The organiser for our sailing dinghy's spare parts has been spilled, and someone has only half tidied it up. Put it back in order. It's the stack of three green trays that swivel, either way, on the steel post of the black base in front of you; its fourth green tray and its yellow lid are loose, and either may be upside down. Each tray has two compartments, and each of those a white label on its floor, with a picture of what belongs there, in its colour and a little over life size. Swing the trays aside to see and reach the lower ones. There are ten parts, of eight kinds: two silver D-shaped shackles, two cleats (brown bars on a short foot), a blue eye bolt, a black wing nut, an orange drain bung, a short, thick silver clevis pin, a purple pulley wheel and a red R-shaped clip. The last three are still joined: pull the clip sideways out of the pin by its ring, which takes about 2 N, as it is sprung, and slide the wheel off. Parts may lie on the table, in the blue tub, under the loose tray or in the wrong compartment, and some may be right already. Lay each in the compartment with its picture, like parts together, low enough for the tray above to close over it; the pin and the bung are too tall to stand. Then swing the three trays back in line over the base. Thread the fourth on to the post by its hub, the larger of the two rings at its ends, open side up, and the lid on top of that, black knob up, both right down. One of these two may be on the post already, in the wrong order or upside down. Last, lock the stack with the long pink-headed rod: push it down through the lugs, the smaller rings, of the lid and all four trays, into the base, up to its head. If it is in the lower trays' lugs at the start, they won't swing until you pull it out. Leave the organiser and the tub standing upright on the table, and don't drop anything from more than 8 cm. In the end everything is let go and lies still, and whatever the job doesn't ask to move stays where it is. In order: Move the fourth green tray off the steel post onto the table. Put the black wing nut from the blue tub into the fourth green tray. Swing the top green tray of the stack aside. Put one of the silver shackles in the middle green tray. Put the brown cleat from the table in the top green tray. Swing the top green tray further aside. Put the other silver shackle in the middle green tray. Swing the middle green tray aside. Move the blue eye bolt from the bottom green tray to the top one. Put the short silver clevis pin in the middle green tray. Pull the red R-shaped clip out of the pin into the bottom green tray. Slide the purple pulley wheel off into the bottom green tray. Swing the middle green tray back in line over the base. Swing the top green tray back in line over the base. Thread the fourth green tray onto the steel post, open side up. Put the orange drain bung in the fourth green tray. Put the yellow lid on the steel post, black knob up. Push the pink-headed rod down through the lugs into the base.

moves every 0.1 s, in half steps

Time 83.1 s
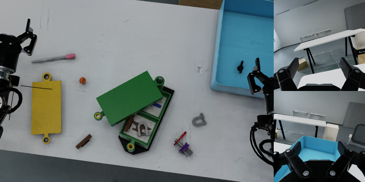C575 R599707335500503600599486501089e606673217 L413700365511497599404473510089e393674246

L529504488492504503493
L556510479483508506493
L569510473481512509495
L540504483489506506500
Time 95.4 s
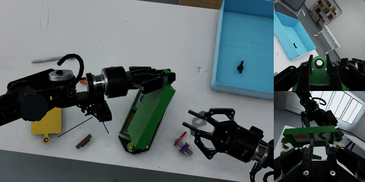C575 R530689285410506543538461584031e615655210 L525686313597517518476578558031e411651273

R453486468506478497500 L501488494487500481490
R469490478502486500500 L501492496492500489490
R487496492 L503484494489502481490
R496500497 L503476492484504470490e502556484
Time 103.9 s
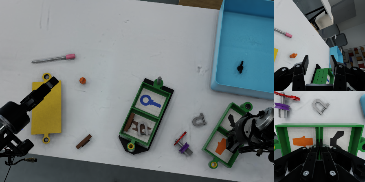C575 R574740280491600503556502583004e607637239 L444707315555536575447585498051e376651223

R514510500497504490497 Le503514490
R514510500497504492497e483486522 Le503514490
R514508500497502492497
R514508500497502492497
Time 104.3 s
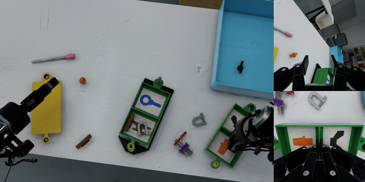C575 R576742280496600501558501581004e604634243 L444707314555536575447585497051e376652222

R510508501497502492497
R506504499
hold
hold
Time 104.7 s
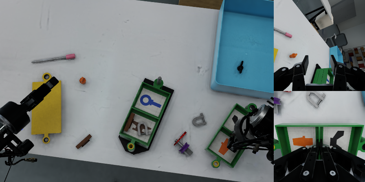C575 R577742280499600500559501581004e602634245 L444707315555536575447585498051e376652222

hold
hold
R502518500
R500530500
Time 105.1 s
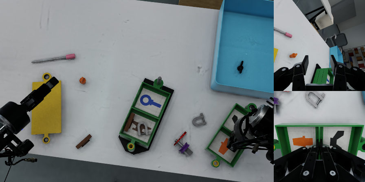C575 R577744280499600500559500581004e602635245 L444707315555536575447585498051e376653222

R499534496
R499524496e482498518
R499518496e481490521
R503514504
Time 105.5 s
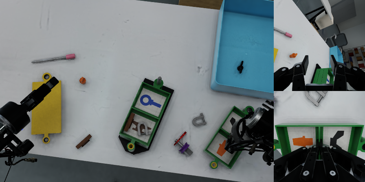C575 R577749280499600500559501581004e599636248 L444707315555536575447585498051e376653222

R501514504
R500512500
R500512498e482492517
R500514498e478490519
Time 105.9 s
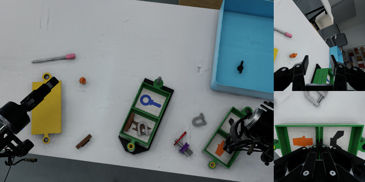C575 R577752279499600499559501581004e597636250 L444707315555536575447585498051e376653222

R503512504
R500506502500500500516
R500504500500500502516
R500502498500500502512
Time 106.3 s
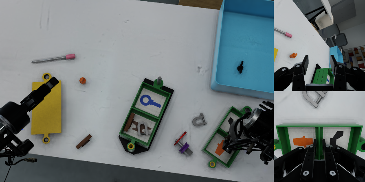C575 R577753280499600500559500581018e596636252 L444707315555536575447585498051e376653222

R502502498
hold
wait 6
R502454500502502498500
R502408502502506498500
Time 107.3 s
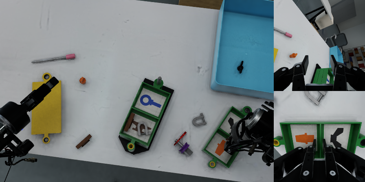C575 R577747279500600499560501580019e597632250 L444707315555536575447585498051e376653222

R500396518510518499505
R501406524518528496505e512430468
R506424533520532495507e501442478
R510436543518530496505
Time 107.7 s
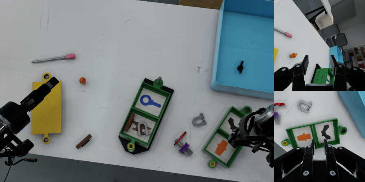C575 R578730284503599510575491565026e599620244 L444707315555536575447585498051e376653222

R513450553518530498507
R512458561518528500505
R510474545512520498500e477474511
R511482549510518499505e466476521
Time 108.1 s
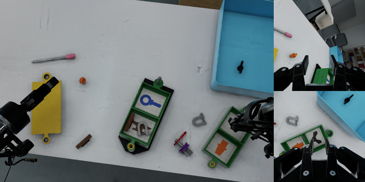C575 R580723294506598519586486549032e598617244 L444707315555536575447585498051e376653222

R515482565512520498505
R515482567514518498500
R513492565512518500505
R513500569512520502500e464504531
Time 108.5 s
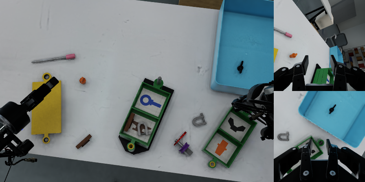C575 R583721308509596526593483533039e593617248 L444707315555536575447585498051e376653222

R515502569514520500500e462506533
R517506568514520498505
R513514569514522502500
R512518559512520502500
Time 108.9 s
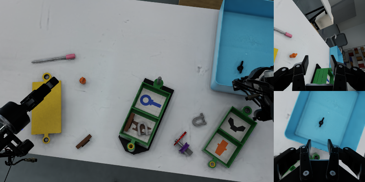C575 R587723322512593535597481516044e588621254 L444707315555536575447585498051e376653222

R511526553515522504500
R510536557517526506500
R507530537510518503500
R503532524510516503500
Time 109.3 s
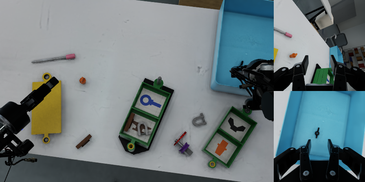C575 R589728332516589542599483499044e585630258 L444707315555536575447585498051e376653222

R503536524513518506500e512556498
R500540518511516505500e516562496
R501526508507512505500
R499520504504508503500
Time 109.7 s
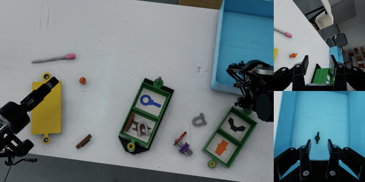C575 R590734335518587547598486488044e587639258 L444707315555536575447585498051e376653222

R501520508506510503500
R499522504506510503500e509536493
R498518502504506503500e513534490
R498518500505508505500
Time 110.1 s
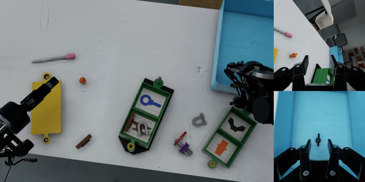C575 R590738337519585550598489482044e588645257 L444707315555536575447585498051e376653222

R502516502504508501500
R498516502504506501500
R497514504504504503500
R498508500
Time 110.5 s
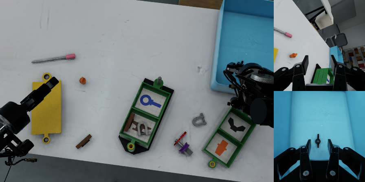C575 R591741337520583552597491478044e588648257 L444707315555536575447585498051e376653222

Re505512495
Re503510496
R498502498
hold
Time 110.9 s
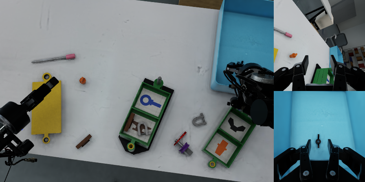C575 R590741337519583552597492478044e588649256 L444707315555536575447585498051e376653222

hold
hold
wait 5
R503518508
R506534511
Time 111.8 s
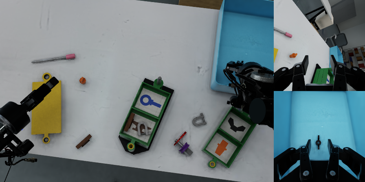C575 R591742339519583552597492478044e587650257 L444707315555536575447585498051e376653222

R503538508498502500500
R503532506
R501526506
R501522504
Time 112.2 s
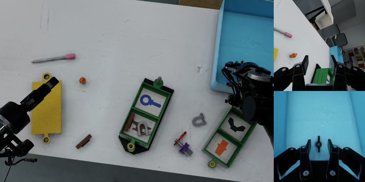C575 R591748341520583552597492477044e582656258 L444707315555536575447585498051e376653222

R501518504
R500516502
R502516502
R502516502
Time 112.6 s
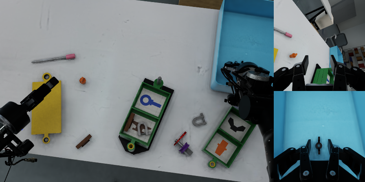C575 R592751342520583552597492477044e578660258 L444707315555536575447585498051e376653222

R500516502
R498510500500500500460
R500506498500500500460
R500502498500500500470
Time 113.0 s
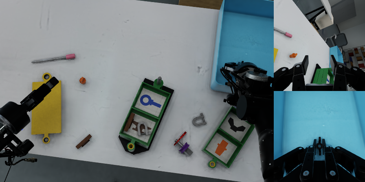C575 R592752342520583552597492477017e576662258 L444707315555536575447585498051e376653222

R500502498500500500484
R500502500500500500484
R500502500500500500484
hold
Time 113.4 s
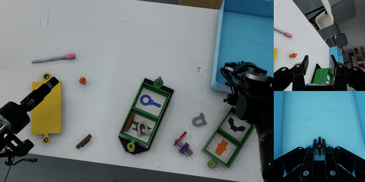C575 R592752342520583552597491476017e577661258 L444707315555536575447585498051e376653222

hold
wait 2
R496464484
R490426469
R490392471500494502490
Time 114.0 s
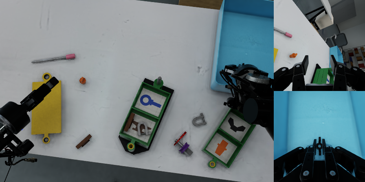C575 R590744337519584551597491478017e586652256 L444707315555536575447585498051e376653222

R497384476500488502490
R498396458502484500490e574424450
R496406440502482500490e574432436
R493440432500486502490
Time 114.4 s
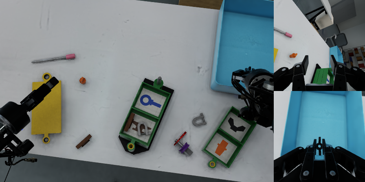C575 R588726327513584552599491490017e600636247 L444707315555536575447585498051e376653222

R496460438502490500490
R493474432500490500490
R499482462
R499492462502496500490
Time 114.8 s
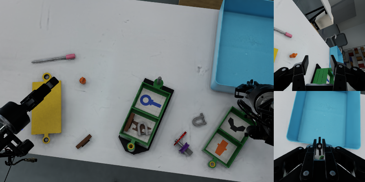C575 R587722315510584553600491496017e607631238 L444707315555536575447585498051e376653222

R493498444504494499490
R493502428500492500490e519478461
R498502456e507478479
R498508466502494500490
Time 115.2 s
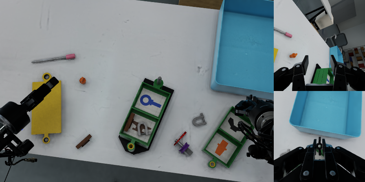C575 R585723304507584554600491501017e610628232 L444707315555536575447585498051e376653222

R492520453502490502490
R493534432498490502490
R497520462
R499532474500494500490
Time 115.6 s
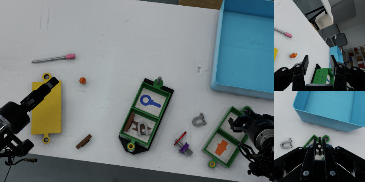C575 R584728295503584554599492507017e612630229 L444707315555536575447585498051e376653222

R497550478502488500490
R497568464498488500490
R497564480500492500490
R499556492
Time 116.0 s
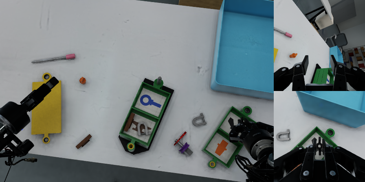C575 R583740291499584555599492514017e611635231 L444707315555536575447585498051e376653222

R500544500500496498490
R498536500
R498528502
R499522504
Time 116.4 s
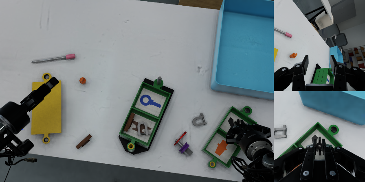C575 R583747290499584555598491515017e610640234 L444707315555536575447585498051e376653222

R501516506
R501514506
R501508506
R499508506
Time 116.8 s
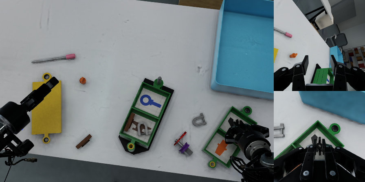C575 R583750291499584554598491515017e609642236 L444707315555536575447585498051e376653222

R499510506
R499512506
R499506506
R499500506502500502514
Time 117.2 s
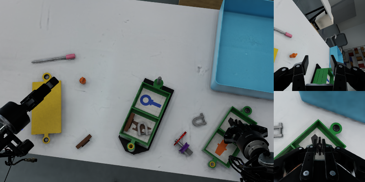C575 R583752291499584555598491516018e608644237 L444707315555536575447585498051e376653222

R501498506502500502509
R503498504500500500506e495496507
R503498504e495494509
R499496508
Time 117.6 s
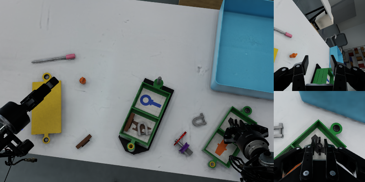C575 R583752291499584555598492516025e608643237 L444707315555536575447585498051e376653222

R501498504
hold
hold
hold
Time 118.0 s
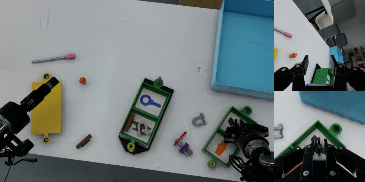C575 R583752292499584555598491515025e608643237 L444707315555536575447585498051e376653222

hold
hold
R489456491500498502500
R478412483498496502500
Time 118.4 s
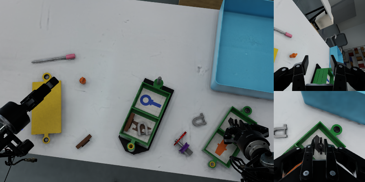C575 R581746290497584554598492517025e609640236 L444707315555536575447585498051e376653222

R458426489497494504491
R441460496495492509491
R431474495493490509495
R451482498497492506500
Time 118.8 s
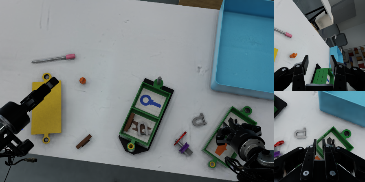C575 R570738288490586550598498522017e609634235 L444707315555536575447585498051e376653222

R450484501497492506493
R439484494493490507493
R425480496493488509500
R449486499497492506500
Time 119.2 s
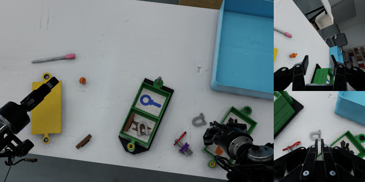C575 R558735288482587546596505528010e607633238 L444707315555536575447585498051e376653222

R449486499497492506500
R439484494493490507500
R425480496493486509500
R447486499497490506500
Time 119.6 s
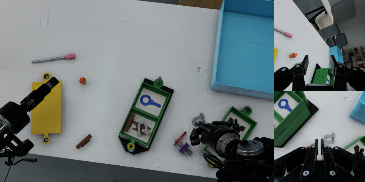C575 R546731287475588541593511534010e604633242 L444707315555536575447585498051e376653222

R449486497497492506491
R436484492493490509491
R427480496493488509500
R449486499497492506500
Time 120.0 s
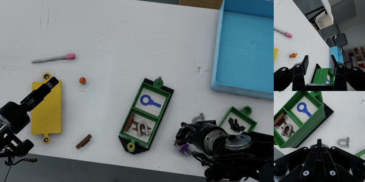C575 R534728286467588535590518539000e600632247 L444707315555536575447585498051e376653222

R449490499497492506500
R437494496495490509500e468496531
R433492497495488509500e466498531
R461522497497492504500
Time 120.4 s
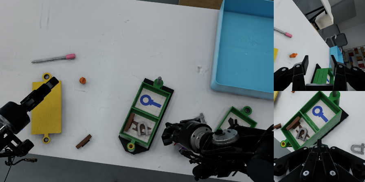C575 R523728286460587530586524544000e595633252 L444707315555536575447585498051e376653222

R480548499
R475542497498500502500
R462518499
R444504505505500505500
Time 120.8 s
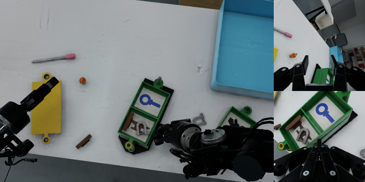C575 R516733286458586530586526544000e590639256 L444707315555536575447585498051e376653222

R431500509507498509500
R452500502503498506500
R455500510503500504500
R442500520505500507500
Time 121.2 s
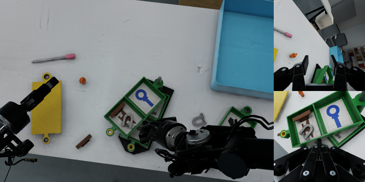C575 R505733288455583533585528545000e584642259 L444707315555536575447585498051e376653222

R453500514505500505500
R458502518503500506500
R448500531505500507500e460512515
R461498523505500505500e467504512
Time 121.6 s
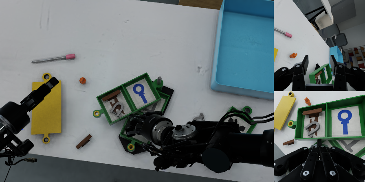C575 R496733293451579536583531546000e577645262 L444707315555536575447585498051e376653222

R461498527505498505500
R455500542505500507500
R468500531
R470502532503500504500
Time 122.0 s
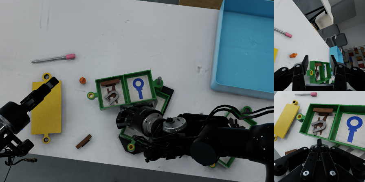C575 R489733299448576538582532547000e572647264 L444707315555536575447585498051e376653222

R464502549505498505500
R475498538505500505500
R482500535503500506500e490524497
R481502543503500506500e488526498
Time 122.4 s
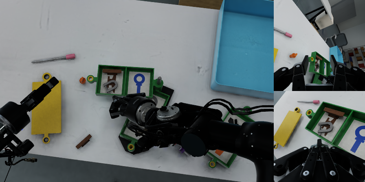C575 R483733309444573540580534549000e568651264 L444707315555536575447585498051e376653222

R486502546503502506500
R491502536
R496502529
R497500525502502500500
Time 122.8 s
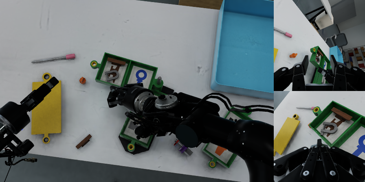C575 R481733316443571541580536549000e564653264 L444707315555536575447585498051e376653222

R497500521
R496500515
R500500514e499514496
R500500514e499514496
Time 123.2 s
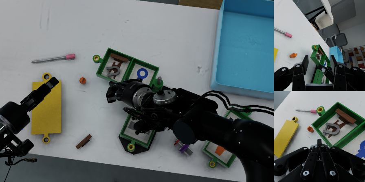C575 R481733319443571542580535549000e563654264 L444707315555536575447585498051e376653222

R502502516
R502502512
R501502506
hold
